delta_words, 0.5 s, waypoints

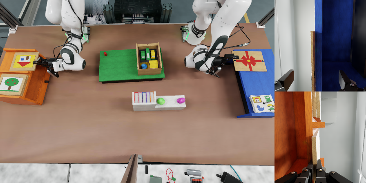R -735 854 506, -100 0 5, 0 -100 1, 9. L 689 882 527, 100 0 1, 0 100 0, 89. Camera 1049, -1 95 32, 100 1 0

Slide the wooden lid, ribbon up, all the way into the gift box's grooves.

R right 0 close 9 L right 1 up 5 away 1 tipaway 0 open 1
